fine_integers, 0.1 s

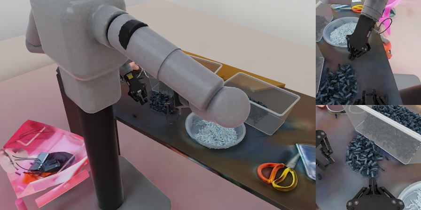R 285 -116 48, 39 53 -75, 80 -59 0, 2. L 219 -5 58, 6 -67 -74, -100 -9 0, 17. Camera -387 -752 767, 54 59 -61, 74 -68 0
28538,-11617,4757,-23877,-12048,-8991,210,21902,-504,5810,18836,-17149,7293,1692

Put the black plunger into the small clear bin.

30134,-11800,4681,-22863,-13832,-8336,777,21914,-488,5809,18838,-17148,7292,1017
